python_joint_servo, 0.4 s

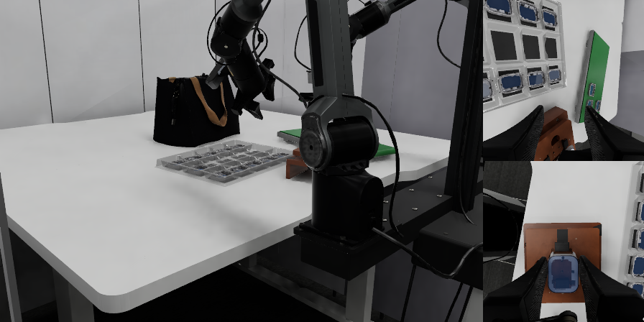R joints 47 108 -73 19 49 -69, 232 20 106, -7 33 -94, 97 23 0, 36. L joints -14 102 -65 -59 44 21, 366 79 154, 23 -68 -69, 0 -71 70, 46. Camera -343 810 302, 70 -66 -27, -68 -73 0
right.servo_j([0.812, 1.886, -1.274, 0.339, 0.861, -1.205])
right.gripper.move(0.036)
left.servo_j([-0.237, 1.777, -1.126, -1.022, 0.768, 0.360])
left.gripper.move(0.046)

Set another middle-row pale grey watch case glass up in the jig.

right.servo_j([0.810, 1.892, -1.255, 0.341, 0.840, -1.217])
right.gripper.move(0.031)
